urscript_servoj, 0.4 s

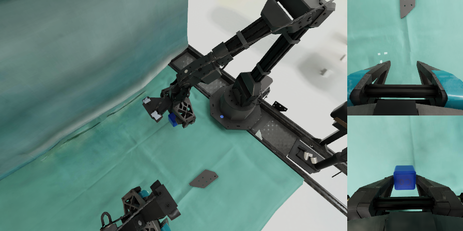R joints -29 -12 51 4 43 -22, 115 -237 57, 3 15 -99, 99 -17 0, 41. L joints -12 12 20 4 31 -7, -81 7 80, -5 -45 -89, -99 11 0, 56. Camera -119 -17 689, 34 -31 -89, -68 -74 0
servoj([-0.5115, -0.2153, 0.8877, 0.0724, 0.7543, -0.3818]) # right
rq_move(71) # right
servoj([-0.2092, 0.2037, 0.3496, 0.0721, 0.5434, -0.1301]) # left
rq_move(4) # left

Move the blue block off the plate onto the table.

servoj([-0.6496, -0.1455, 0.8828, 0.1132, 0.6915, -0.5267]) # right
rq_move(126) # right
rq_move(1) # left
